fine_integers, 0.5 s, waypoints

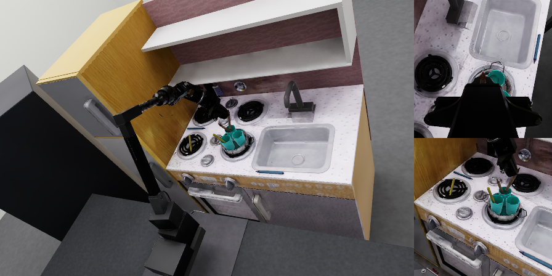R 390 0 141, 12 -47 -88, -97 -26 1, 7. Camera -199 -510 749, 52 57 -64, 36 -82 -44
38970,-44,14149,22053,-16889,5600,663

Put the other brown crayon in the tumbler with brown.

38892,314,12184,22108,-16730,5582,0
